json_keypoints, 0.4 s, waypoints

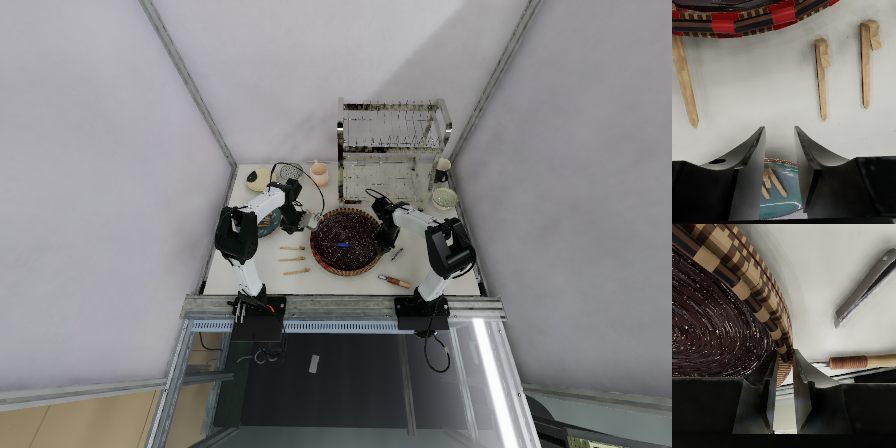R 218 -171 47, -1 0 -100, -44 -90 1, 14. L 305 204 70, -12 -20 -97, -97 25 7, 27. Camera -190 -4 979, 50 2 -87, 1 -100 -2
{"right": {"points": [219.5, -170.8, 166.5, 225.2, -155.9, 46.4, 210.3, -186.1, 46.7]}, "left": {"points": [319.8, 228.1, 186.9, 282.4, 210.2, 71.8, 327.9, 198.4, 68.5]}}

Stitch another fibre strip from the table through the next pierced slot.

{"right": {"points": [216.8, -173.0, 163.6, 217.6, -168.5, 43.3, 208.5, -186.3, 44.2]}, "left": {"points": [278.4, 220.4, 191.9, 246.3, 192.1, 76.9, 297.5, 185.8, 75.7]}}
